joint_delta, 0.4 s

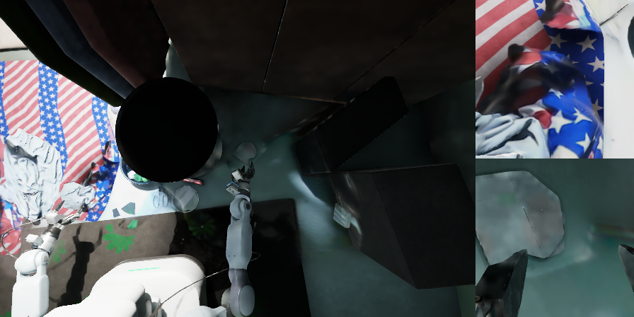R joints -64 41 19 71 4 -18 -11, 523 -591 163, 70 -23 -68, 32 -74 58, 55. L joints 94 -65 -46 -107 -17 24 22, 421 335 230, 79 -20 -58, -24 -97 1, 101. Camera 458 -531 1363, 9 -1 -100, -10 -99 0

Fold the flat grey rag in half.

done
